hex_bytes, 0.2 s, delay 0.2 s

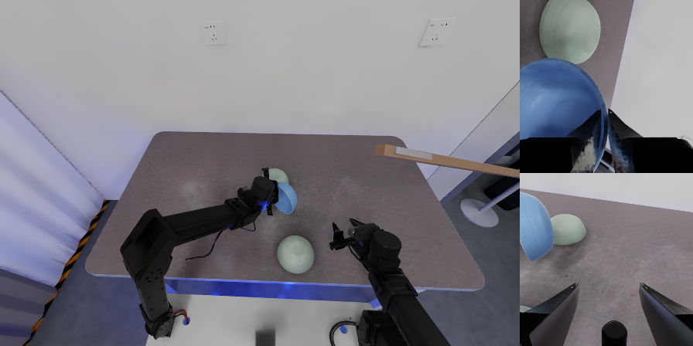R 277 659 343, -21 38 90, 97 -2 24, 60. L 60 634 488, 43 42 80, -9 -86 50, 6. Camera 800, 0 76 65, 100 0 0

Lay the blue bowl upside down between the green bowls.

7A28957858D572A7AD5087557658386E665196FFFF
